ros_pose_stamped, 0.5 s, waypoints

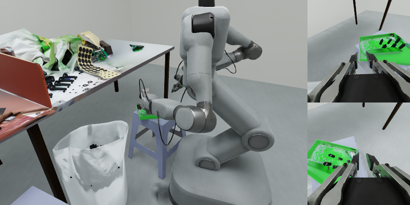R 195 -306 -162, 50 -37 -78, -61 -79 -2, 24. L 345 -11 -172, 46 -66 -59, -83 -56 -1, 24. Camera -79 984 472, 28 -83 -49, -95 -32 0
right_pose: {position: {x: 0.1949, y: -0.3060, z: -0.1620}, orientation: {x: 0.891, y: -0.308, z: 0.317, w: 0.100}}
right_gripper: {position: 0.0244}
left_pose: {position: {x: 0.3445, y: -0.0114, z: -0.1721}, orientation: {x: 0.788, y: -0.418, z: 0.401, w: 0.208}}
left_gripper: {position: 0.0241}

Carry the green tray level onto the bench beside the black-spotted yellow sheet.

right_pose: {position: {x: 0.1781, y: -0.3045, z: -0.1806}, orientation: {x: 0.889, y: -0.329, z: 0.300, w: 0.108}}
right_gripper: {position: 0.0238}
left_pose: {position: {x: 0.3356, y: -0.0270, z: -0.1905}, orientation: {x: 0.785, y: -0.429, z: 0.393, w: 0.214}}
left_gripper: {position: 0.0237}
